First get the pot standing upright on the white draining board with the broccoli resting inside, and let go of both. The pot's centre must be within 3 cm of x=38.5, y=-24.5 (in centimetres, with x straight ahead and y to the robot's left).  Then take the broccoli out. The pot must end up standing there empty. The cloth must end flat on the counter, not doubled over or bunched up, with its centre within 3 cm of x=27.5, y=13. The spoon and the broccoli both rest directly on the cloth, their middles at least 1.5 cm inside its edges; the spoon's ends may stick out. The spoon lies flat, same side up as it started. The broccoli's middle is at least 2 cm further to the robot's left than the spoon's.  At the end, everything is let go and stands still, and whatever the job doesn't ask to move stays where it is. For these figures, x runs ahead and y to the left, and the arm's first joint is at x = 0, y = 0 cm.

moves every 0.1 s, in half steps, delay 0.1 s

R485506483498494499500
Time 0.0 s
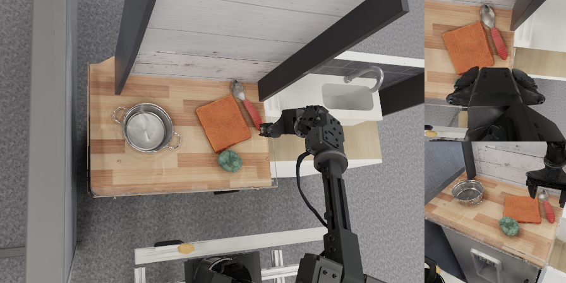C567 R587649292497597522401501483051

R466510471499486497500
R449516450497482498500
R441520444498478496500
R443518448499480497500
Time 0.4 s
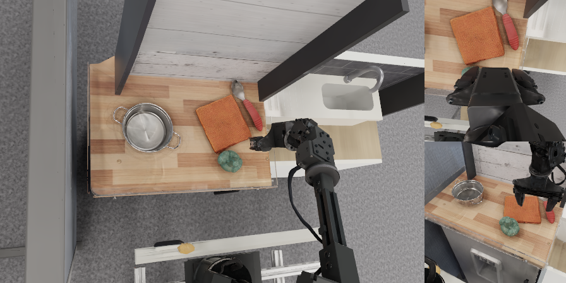C567 R580653282495598517403499478051

R451516454498482499500
R463510469501488498500
R471506479504492498500
R484502492504496498500
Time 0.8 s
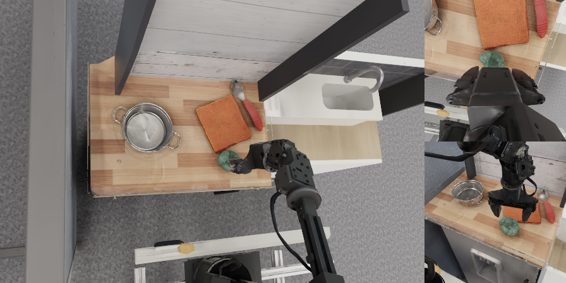C567 R573656275494599515404499471051

R493500503
R500498507
R498498506
R497498508
R499498509
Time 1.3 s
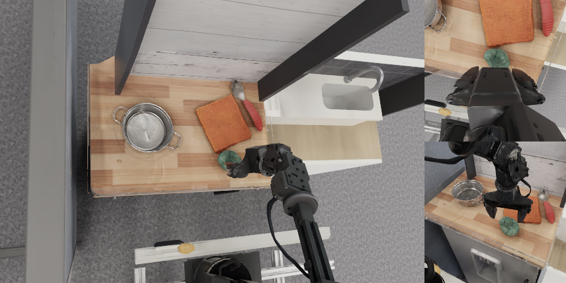C567 R572656273494599515405499470051

R499500504
R499500504
hold
hold
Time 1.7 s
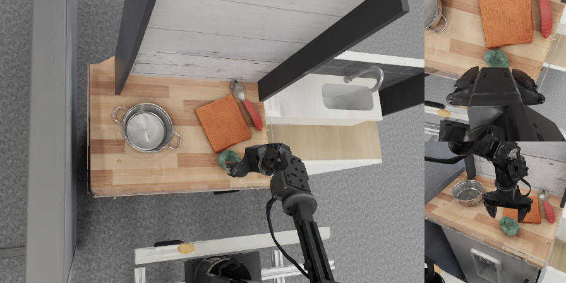C567 R571656274494598516405500469051

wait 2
R499518502
R497536505499498502500
R496542502
R497542498493500503500
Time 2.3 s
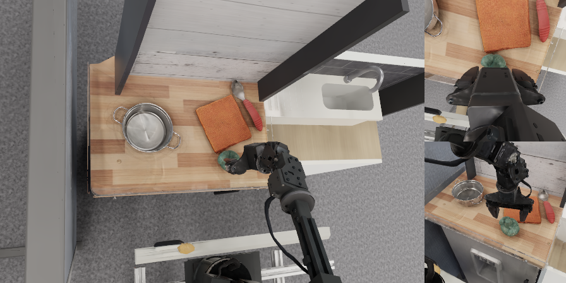C567 R572659276496598519405502470051

R496528499
R495520497
R495512497
R495506497
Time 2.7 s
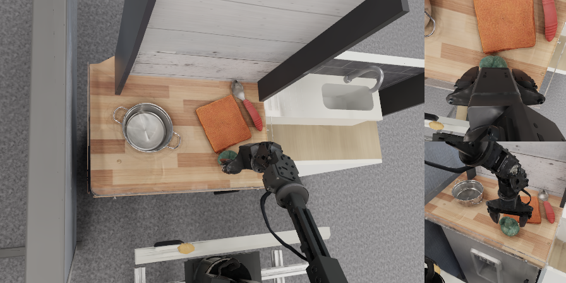C567 R572663276495598517404501470051

R498504496
R498504496
R498504496
R498504496
hold
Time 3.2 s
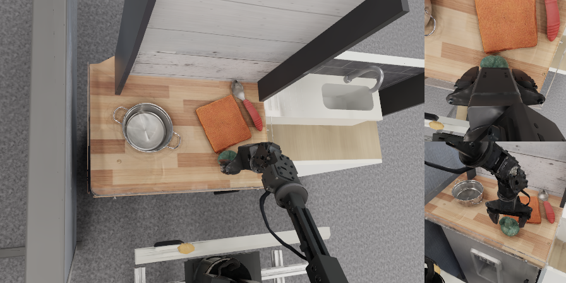C567 R571664276495598517405500470051

hold
hold
hold
R500500500500498500460
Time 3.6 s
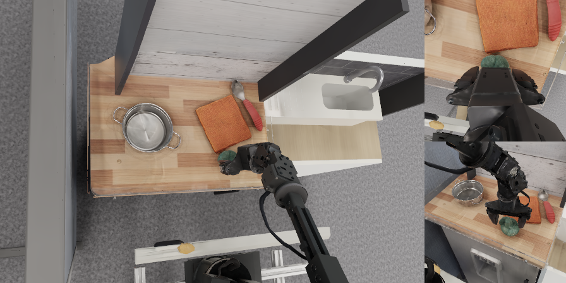C567 R571664276495598517405500470051

R500500500500498500460
R500500500500500500463
R500500500500500500482
R500500500500500500485
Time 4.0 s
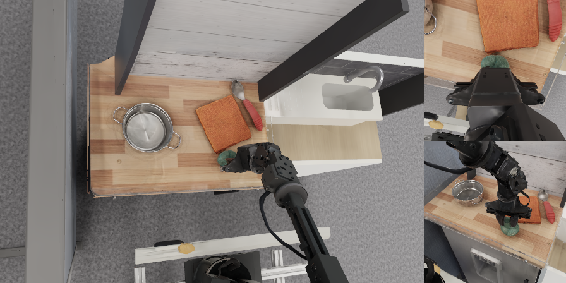C567 R571664276494598517405500469016

R500500500500500500485
R500500500500500500485
R502474504503500499490
R505448508504500498490
R504428505
R503416507
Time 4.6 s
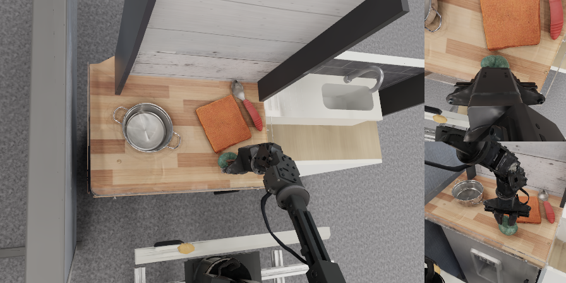C567 R571658275494599515405499468016

R502444504
R502476504
R502494501
R503494499
